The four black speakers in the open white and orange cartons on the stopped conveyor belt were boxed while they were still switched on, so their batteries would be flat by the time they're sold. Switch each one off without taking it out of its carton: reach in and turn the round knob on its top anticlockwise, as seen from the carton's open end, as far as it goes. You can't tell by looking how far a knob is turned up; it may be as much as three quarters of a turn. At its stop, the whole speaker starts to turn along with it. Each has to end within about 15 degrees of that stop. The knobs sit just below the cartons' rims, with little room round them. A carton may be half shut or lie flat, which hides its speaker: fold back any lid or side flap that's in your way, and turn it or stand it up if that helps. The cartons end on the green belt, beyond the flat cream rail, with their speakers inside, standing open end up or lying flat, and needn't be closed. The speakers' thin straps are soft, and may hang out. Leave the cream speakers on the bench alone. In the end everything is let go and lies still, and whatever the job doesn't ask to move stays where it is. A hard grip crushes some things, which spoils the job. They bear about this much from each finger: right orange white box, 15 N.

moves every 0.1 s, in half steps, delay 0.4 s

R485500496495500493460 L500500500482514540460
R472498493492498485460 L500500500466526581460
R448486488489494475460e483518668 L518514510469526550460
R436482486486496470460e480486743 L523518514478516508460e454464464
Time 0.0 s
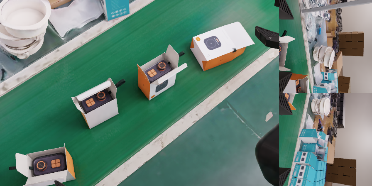C563 R576673397422525558559498581108e653693291 L443680291463529588592502539108e526693187

R429472488488494467460 L521502522476512501460e422468474
R429482482482494459460e603306736 L527498527469516503460
R421490470475492448460e609226747 L528494531469520503460
R422502469466496441465e583150741 L527492530469520503464
R432528475461502431477e538086695 L527494530469518503476
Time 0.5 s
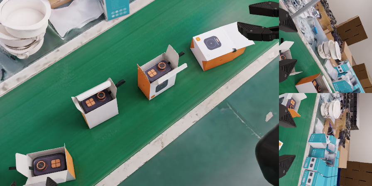C563 R567674395426542553558500581056e654691318 L444681292466536587590539519057e518684177

R459542490464508434491e482050625 L526492532468518504490
R461544494474508444500e434120573 L515494520482512503500
R461548504479510446500e374160533 L515492520483512504500
R459546512483506449500e332232511 L522502524473514501500
R444550498482500453500e306318508 L523494532469518503500
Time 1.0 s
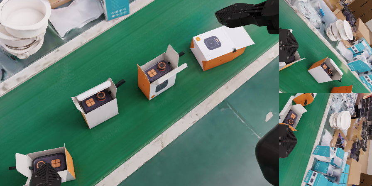C563 R549668388432563538549499587000e665648353 L452682300480560577591541492000e489672178

R439546489482496459500 L518494531469516503500e405350558
R443546484481494463500 L501498524469516503500e433324546
R439540486481494466500 L482500516468516504500
R439540486480496465500 L470514508467516502500
R438540484480496465500 L462520502466516500500
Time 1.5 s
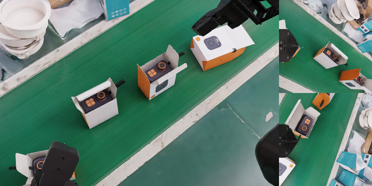C563 R536678386463590524550498587000e636588362 L459682306490577563588537470000e465653190

R460526492490498481500 L474516500479508501500e499424536
R473520495495498488500 L473514501480508502500e503428544
R477518494492498485500 L466516500473514501500
R480516493493498489500e452540507 L456518503467516502500
R490508497e492528516 L462520502469514500500
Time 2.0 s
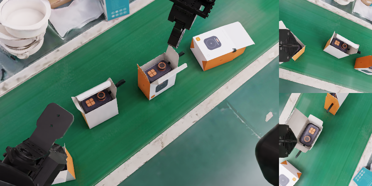C563 R522687382490599506546499589000e595583361 L455683309496591541581527448000e456617203

R498502496 L473514501480508502500
R498500496 L477512502484506500500
L482510500484508500500
L480508502486508501500
L486508501487506500500
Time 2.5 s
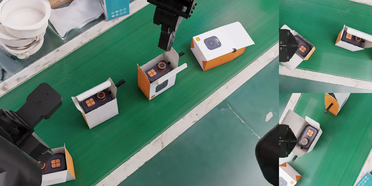C563 R519690381498600502544499590000e584590361 L447687310499598520573514433000e456601218

Re508512512 L486508501490504499500
Re510514513 L486506501492504501500
R498502496 L486506501489506501500
L486506501489506501500
L492506501494504501500
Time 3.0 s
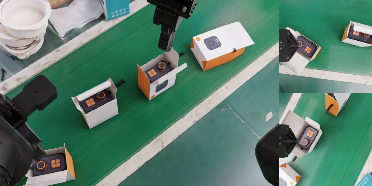C563 R519690381498600502544499590000e585590361 L443689310500600507569505428000e457597228

L496504499497546500500
L498502499497590500500
L498504496498604499500
Re507510511 L498504496500604497500
Re507510511 L497502497501606498500e484538523
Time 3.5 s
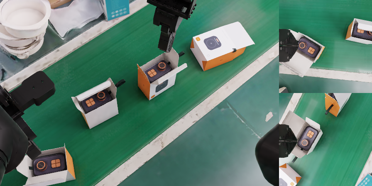C563 R518690381498600502544499590000e585592363 L441689311499600501560501420000e457597234

L494500501500602500500e486536538
L496500502500562500500
L499500504500564500500
L500500503500594500500
L499500504500604497500
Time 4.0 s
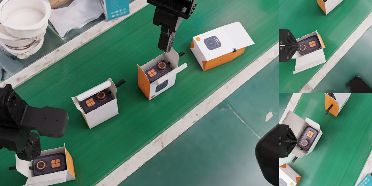C563 R518690381498600502545499590000e586593364 L441690310500600500470500404000e454603237

L501500506500600497500
L504498508501572498500
L511498512504546495500
L503490505503546500500e523440501
Re506508508 L500492500499554502500e513458490
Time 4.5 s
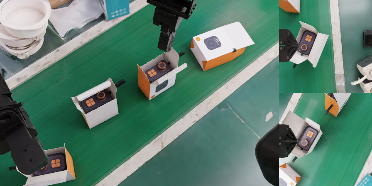C563 R518690381498600502544499590000e586593364 L440690309499600499411498455000e453609249

Re506508508 L500492500499562502500e501478477
L506492502500570500500
L509492502501592498500
L512494502500612500500e507450420
L513496490496630502500e510448407
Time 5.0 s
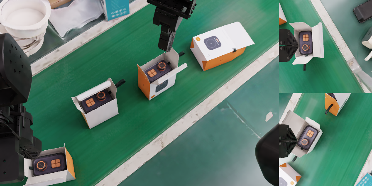C563 R519690381498600502544499590000e586594365 L439691310500600500400500494000e456605252

L513500475492634501500e507466401
L510506472492624501500e500492409
L504504480494616501500
L503504484497568500500
L499502489498520499500
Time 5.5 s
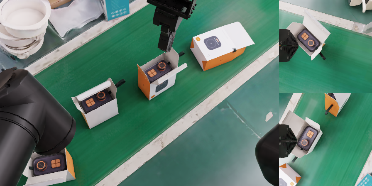C563 R518690381498600502544499590000e587594365 L440689313500600503426498567000e456599240

hold
hold
hold
hold
R500516503500504500500 L496516499500508500500
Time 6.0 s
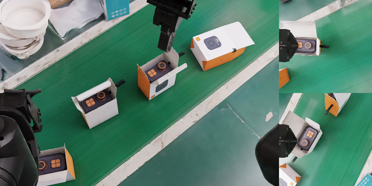C563 R518690381498600502544499590000e586595365 L441690310500600500479500598000e455600227

R498530506500506500500 L493530499500516500500
R501554508498510499500 L489556494500522500500
R499562510498512499500 L489564494500526500500
R503548505500508497500 L495550491497518497500
R503538503500508497500 L497540495498520499500
R499536502498508499500e498528512 L494538501500524500500
R502534501498508499500e501530514 L497536495500518497500e503492518
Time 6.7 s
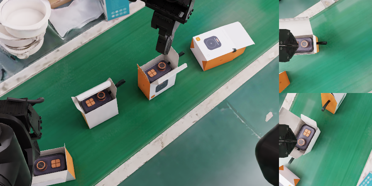C563 R518697382498600502549500587000e586598366 L439697311499600501492499600000e454602227

R498528499497508500500 L495528496500516500500e506484521
R498522499498506499500 L494520495499518502500
R500520500500506500500 L498520496500516500500
R500518500 L498518499500512500500
R501514498500504500500 L500514500498508499500e508482522
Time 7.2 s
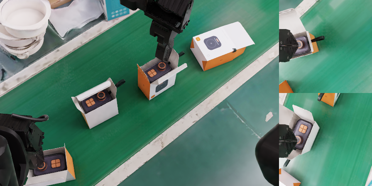C563 R518706383499600501556500583000e585604369 L439707310501600500511500599000e453605229

R502512501500504497500e505522509 L500512500500508500500e511476527
R502514501500504497500e504526511 L495512496499510502500
R498516496497504500500 L497514495499512502500
R497510497 L498510499500508500500
L500504500e507486516
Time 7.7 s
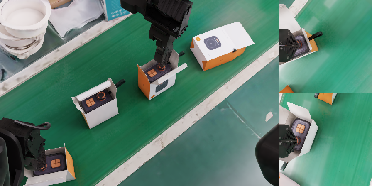C563 R518710383500600501559500581000e585606370 L439711310501600500523499597000e453604233

Le508484515
L497500497
hold
hold
hold
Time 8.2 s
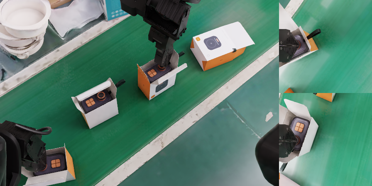C563 R518712383501600500561500580000e585609371 L438713310501600500529499596000e454601236

Re490476487
Re475454471
R504494508e467444462
R504496508e465448458
R505498507
R504496508
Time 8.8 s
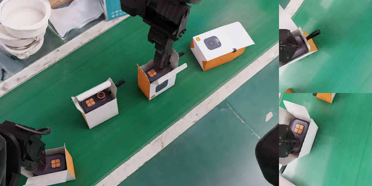C563 R517713382500600499561501579000e584608370 L438713309501600500529500596000e455601237

R501498506
hold
hold
hold
hold
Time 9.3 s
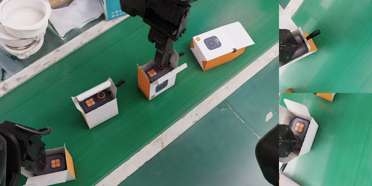C563 R518712383501600500560499580000e579601365 L438713309501600500529500596000e455601237

hold
hold
hold
hold
hold
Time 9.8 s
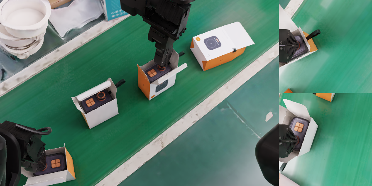C563 R518712383500600500561500579000e578600364 L438713309501600500529500596000e455600237

L500502500
R500502500e517518520 L500506500e509486518
Re524524525 L500508500e511482525
R499508494496486502500 L497508497499482502500
R500504500500470500500 L497510497499466502500
R500502503503452500500 L501510493497444500500
R497502500502438501500e507530516 L502506491498428499500
R496502499500434500500e513530519 L505504491498424499500
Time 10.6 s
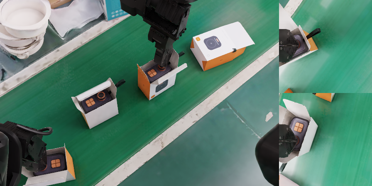C563 R518712383500600500559500581000e580602366 L438714310500600501526499596000e456598239

R494502498499436502500 L505502494497424500500e512488533
R494502498500434503500 L505504497497424500500e511492543
R494502498500432503500 L506504499498426499500
R496502499500426503500 L504506501498424499500
R496502499500422503500 L503506503498424499500
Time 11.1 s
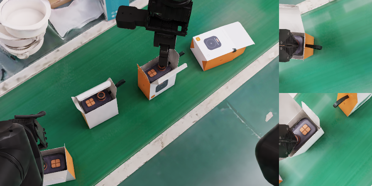C563 R519713383501600500513500599000e580606367 L437714310500600501467499595000e458596242

R496502502501418506500 L503504503500424500500
R496502502501416506500 L503504503500424500500
R496500502501416506500 L502504504501428498500
R493500505501416506500 L502504504501430498500
R492500506499416504500 L499504504501432498500e504516529
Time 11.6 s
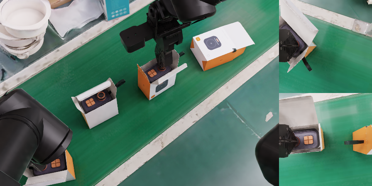C563 R518713382502600500447501585000e586603369 L437714309500600500413500549000e459597252

R488500505499418507500 L499506504498434499500e505512525
R482500506498418509500 L493504499499436502500
R482500503495416509500 L493508496500436500500
R480502502495418509500 L491508495500434500500
R477504499495418509500e463534498 L491506495499432502500
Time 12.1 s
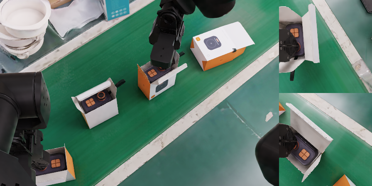C563 R520713382504600501402504520000e591602370 L439714310500600501401500485000e459602259

R475504495495420509500 L494504495499428502500
R476504491494422508500 L495504493498426499500
R477502486492430506500 L495506491498424499500
R480502483491440505500 L495506491499422502500
R481504482489448507500 L497504487497422500500
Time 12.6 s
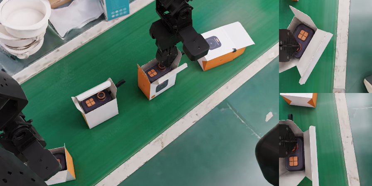C563 R521713384504600503413505450000e588607371 L438714310500600501423500436000e460602260

R481504479489452507500 L499502489497422500500e498484467
R482504477488454505500 L499504492498422499500e497488469
R485504474488454505500 L504504495500422500500
R488504474489450504500e506480499 L502502494500424500500
R492504472489446504500e511466499 L504502493498424499500
